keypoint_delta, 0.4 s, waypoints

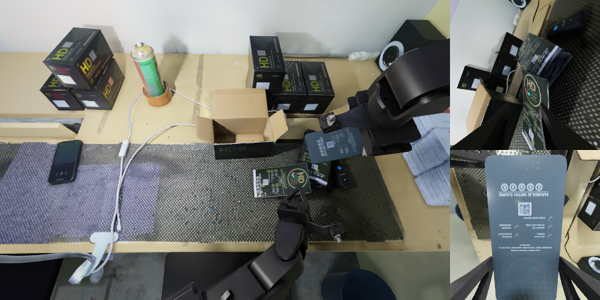R 288 340 223, 21 97 14, -9 -12 99, 73. L 209 521 152, 40 28 87, 36 83 -43, 35. Base. Camera 624, 2 88 48, 100 -2 0

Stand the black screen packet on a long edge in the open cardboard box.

R500500500497495540504505460 L505536511506493503502483502 B500500500
